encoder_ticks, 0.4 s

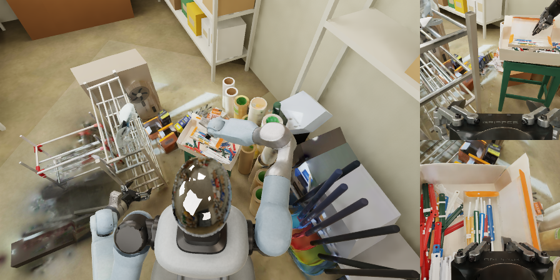R joints 37 79 -97 70 93 -35 8, 673 12 513, 48 15 -87, 79 -51 34, 19. L joints 108 -79 -72 -137 -16 34 42, 299 322 580, 79 -23 -57, -28 -96 1, 104. Camera -172 -21 1708, 56 2 -83, 5 -100 1
2474,2947,943,2846,3109,1647,2144,19,3277,1144,1224,493,1871,2433,2529,104

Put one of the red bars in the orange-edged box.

2516,2791,949,3023,3309,1635,2310,18,3277,1144,1224,493,1871,2433,2529,104
